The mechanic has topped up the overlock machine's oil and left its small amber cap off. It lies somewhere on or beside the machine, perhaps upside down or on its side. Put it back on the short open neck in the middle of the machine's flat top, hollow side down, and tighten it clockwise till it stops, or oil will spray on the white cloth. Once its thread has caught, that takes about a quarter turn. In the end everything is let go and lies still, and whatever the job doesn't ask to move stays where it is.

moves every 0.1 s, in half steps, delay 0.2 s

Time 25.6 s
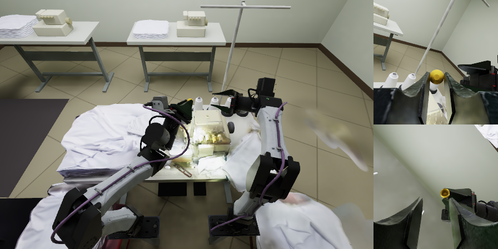C550 R526617379417528548485572432039 L505607371534468588577455454021

R592494501531530452500 L551570545463490544490
R592494495533530448500 L551586547457488548490
R585496489531526444500 L545592547455484549490
R579500485528524439500 L540592544453482547490
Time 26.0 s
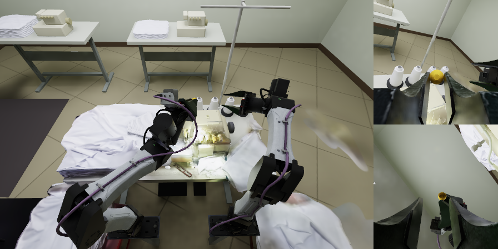C550 R539619381428534561490581442039 L512611376537483592583462460021

R575498482526520437500 L538592540453480547490
R573500478524518435500 L534594538451480545490
R570504474520514433500 L530596536451480545490
R566506470518512431500 L528598534449478543490
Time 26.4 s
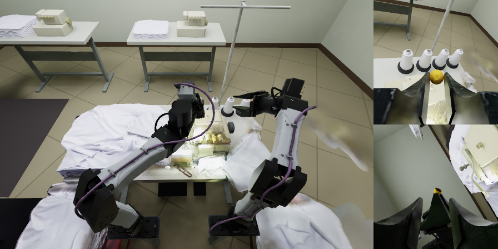C550 R550622379445544571508587452039 L520620384531511594592473473021

R560506465516506431500 L524600527450476541490
R556508461512504433500 L523602523450476537490
R546504469509504446500 L510588509458480530490
R538506468507500450500 L504584504462480526490
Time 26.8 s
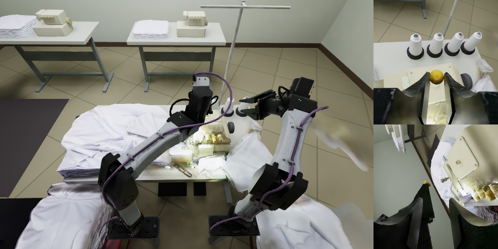C550 R557625375458553573531585457039 L526629391521533592597483484021

R530506468505498454500 L500576500465482524490
R528504468505498456500 L508566504469482520490
R526500471504500460500 L506566502471484520490
R523492477506502468500 L500568496473484520490
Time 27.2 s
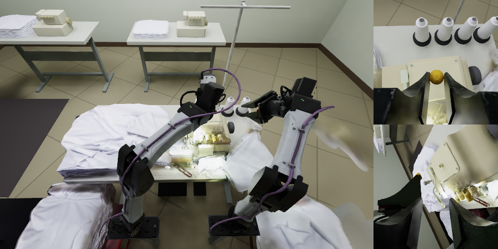C550 R559628372463559572544579458039 L528633393513545588599488491021

R521488485505504476500 L498564494475486519490
R519486489505504482500 L498560492477486519490
R517484491507506484500 L498558494479488517490
R516484493507506484500 L498560494479488517490
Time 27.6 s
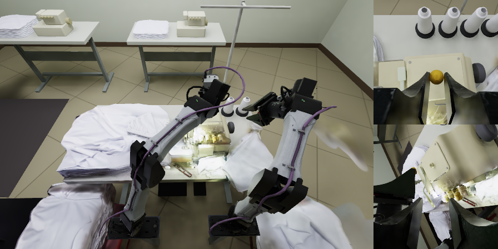C550 R561629370466562571550576458039 L529638395508554584600491496021

R516486493507506486500 L498558492481488517490
R514486495505504488500 L496550492485490515490
R512488499504504492500 L494546492489492515490
R510494501502502494500 L494540492491492514490
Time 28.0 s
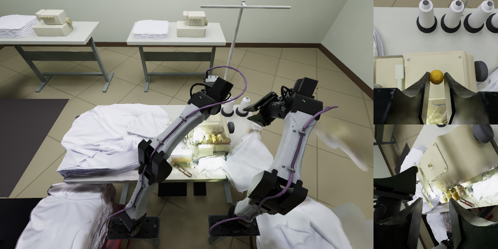C550 R562627370470562573554574460039 L529641395504559581600493499021

R506502500 L496536494493492512490
R504502500 L498534496495494512490
L500532496495494510490
L500522498498496508490
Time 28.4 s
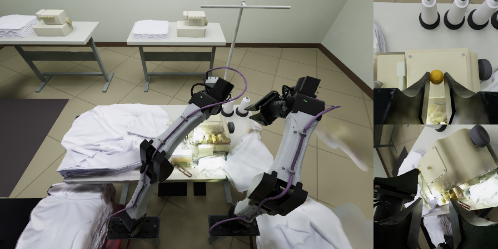C550 R563627370472562573555573460039 L529643394501561579600497501021

L498514500
hold
L498494502
L500494500
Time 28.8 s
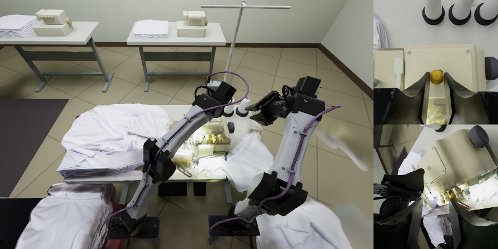C550 R563627370472562573555573459039 L529647394498562579600500503021

L500494500
L500494500
L500494500
L500496500
L500496500
L500496500
L500496500
L500496500
L500496500
L500496500
L500496500
L500496500
hold
L502496500
L502494500
L502494500
L506498502
L510502505502498498490
L514506507
L514508507504498498490
L514514507
L512522507
L506520504
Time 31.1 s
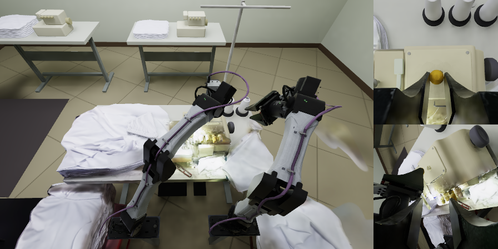C550 R563627370472562573555573459039 L530648395498561579600499503021

L504504502
L504494502
L502492500
L500492500
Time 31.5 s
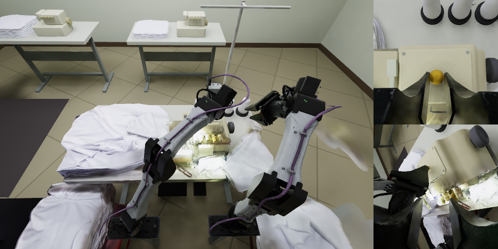C550 R563627370472562573555573459039 L530650395498561579600500503021

L500492500
L500494500
L500494500
L500494500
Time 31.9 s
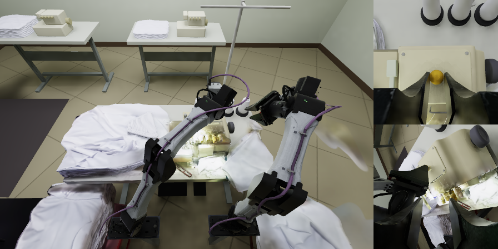C550 R563627370472562573555573460039 L530650395497561579600500503021

L500494500
L500496500
L500496500
hold
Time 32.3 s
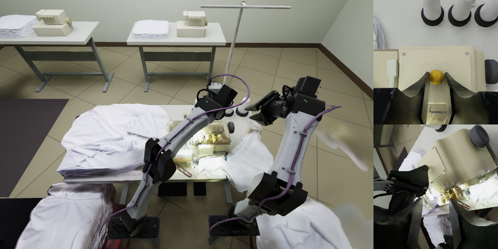C550 R563627370472562573555573460039 L530649395497560580600499504021

L500496500
hold
L500496500
hold
hold
hold
hold
L500496500
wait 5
L500500500
L502504498
L502510500
L502516500
L500526498
L500534498
L500536498496500504490
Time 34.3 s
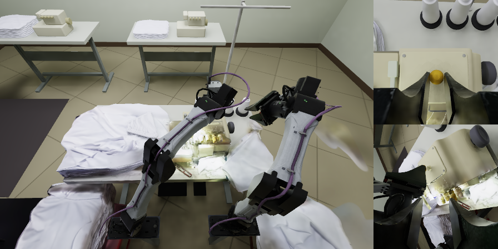C550 R563627370472562573555573460039 L531648395498559581600497504021

L500534498
L500528498
L500522498
L500520498
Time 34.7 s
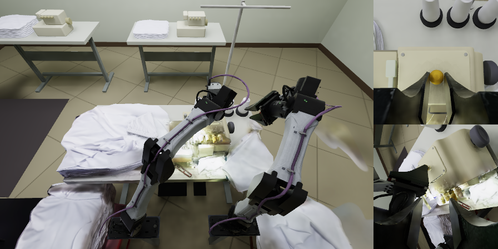C550 R563627370472562573555573460039 L530650395498559580600498504021

L500520498
L498522496496500504490
L500520496496500504490
L500516498
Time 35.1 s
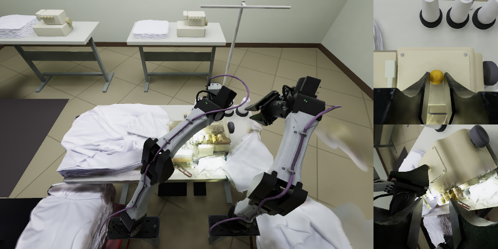C550 R563627370472562573555573460039 L531650395498559581600498504021

L500512498
L500512500
L500510500
L502504500
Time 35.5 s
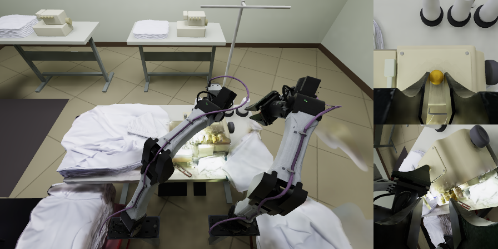C550 R563627370472562573555573460039 L530652395497560580600499504021

L502504500
L502504500
L502504500
L502504500
L502504500
L502504500
L502504500
hold
L502504500
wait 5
L502504500500516500490
L502506500500532500490
L504504500500548500490
L508504498498558500490
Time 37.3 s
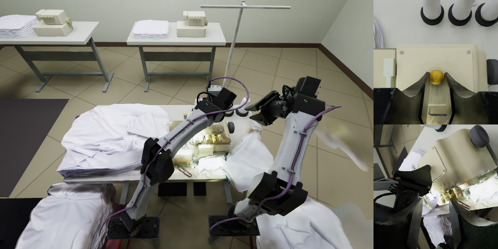C550 R563627370472562573555573460039 L531653395502559581600499499021

L508502496498564502490
L508502496498566502490
L508502496500566502490
L508500494500566502490
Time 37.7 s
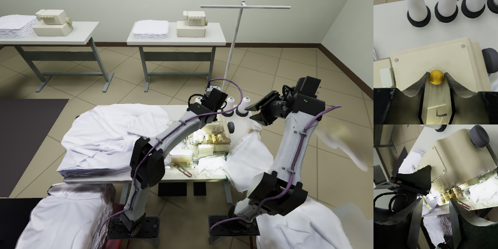C550 R563627370472562573555573460039 L531653394520560577597498476021

L508500494502566502490
L508500494504568502490
L506498494504568500490
L506498494504568500490
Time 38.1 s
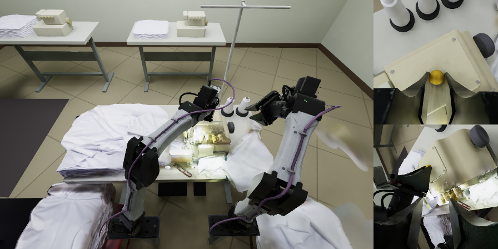C550 R563627370472562573555573460039 L532653393541562567587497451021

L506498492506568500490
L506498494506568500490
L506498494506568500490
L504498494504568500490
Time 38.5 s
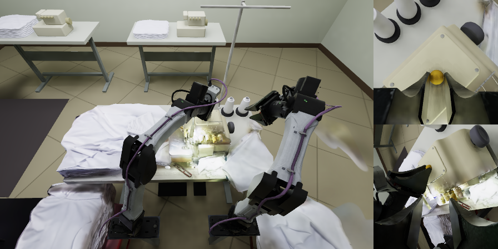C550 R563627370472562573555573460039 L532653392561561551567496425021

L504498494504568500490
L504498492506568498490
L502498492506568498490
L502498492508568496490
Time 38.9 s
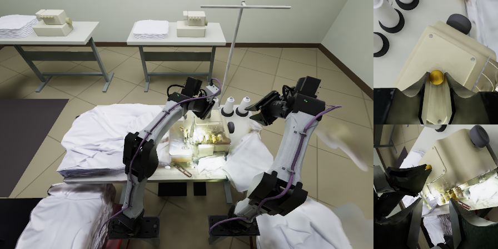C550 R563627370472562573555573460039 L533653391571562533546494412021

L502498494508552496490
L500498494508536494490
L500498496510524495490
L500498498506518494490
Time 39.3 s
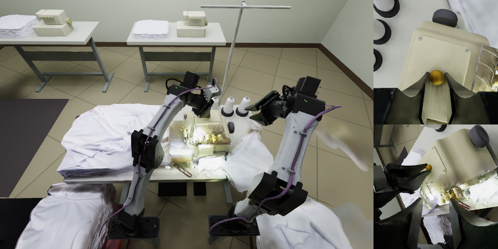C550 R563627370472562573555573460039 L532653390576563517525495403021

L500498498504514494490
L500496498502510494490
L500496498500508494490
L500498500500506496490
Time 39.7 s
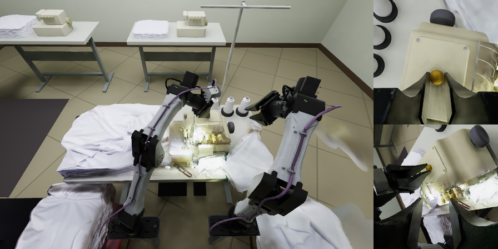C550 R563627370472562573555573460039 L532653390578561514520497402021

hold
hold
hold
hold
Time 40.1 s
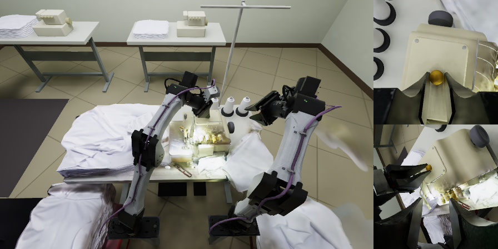C550 R563627370472562573555573460039 L532653390579560512518496402021

L502498500500500500520
L502498500500500500520
L500498500500498500517
L498506500
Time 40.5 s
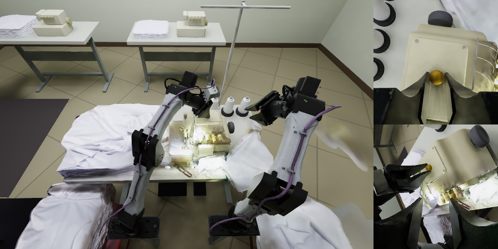C550 R563627370472562573555573460039 L533652390580559512517497401039

L496510500
L496510500
L496510500
L496498502498488502500
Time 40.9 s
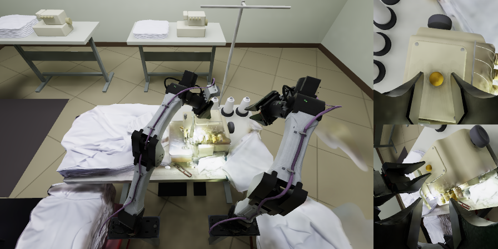C550 R563627370472562573555573460039 L533652389580559512517497401040

L496484504502478500500
L496478504502464500500
L494476504502452502500
L496476508502444502500
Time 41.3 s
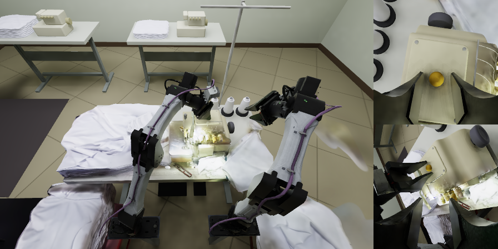C550 R563627370472562573555573460039 L532654390578559518525496403040

L497474510504440500500
L497474514504438498500
L495474514504436498500
L495474516504436496500
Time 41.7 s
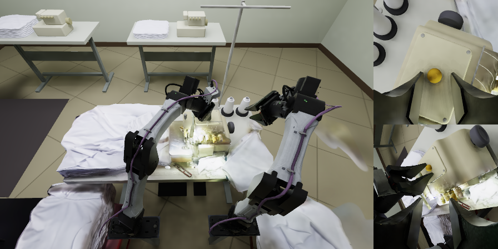C550 R563627370472562573555573460039 L533654390570561536548496412040

L491474514504434496500
L489474511504434496500
L487474509504434496500
L485474509506434496500
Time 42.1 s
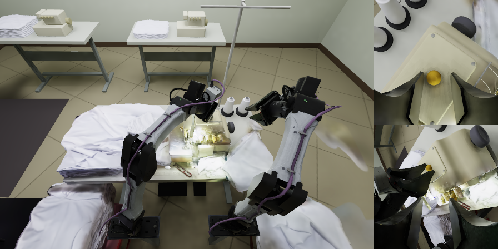C550 R563627370472562573555573460039 L533654391558562553569497428040

L484474507506434496500
L482474505506434496500
L480472505506434496500
L478474507506432498500
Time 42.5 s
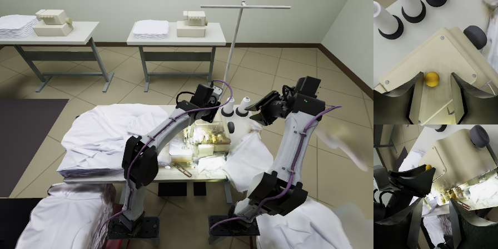C550 R563627370472562573555573460039 L534654392544562565584498446040

L479476509506432498500
L481480511508432498500
L479496511504432500500
L478508507502432502500
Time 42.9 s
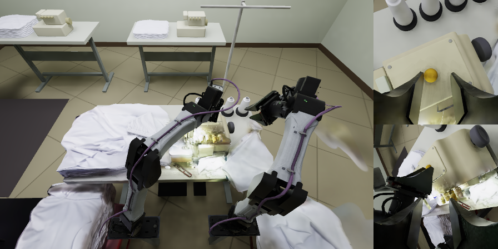C550 R563627370472562573555573460039 L534650393526559576595497470040

L476510505502432504500
L474510500502444504500
L474514496502458506500
L476514493500472506500
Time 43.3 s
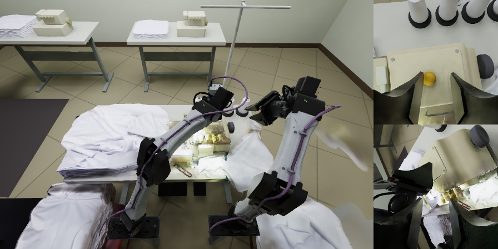C550 R563627370472562573555573460039 L533651396503558581600496499040

L480512493500480506500
L488506497502486506500
L490498499504488506500
L492494500506490504500
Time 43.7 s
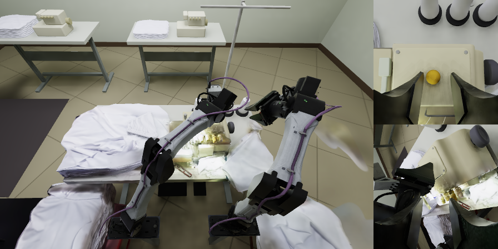C550 R563627370472562573555573460039 L531653395497560580600497505040

L494496500504492504500
L494498500502496504500
L494500502
hold
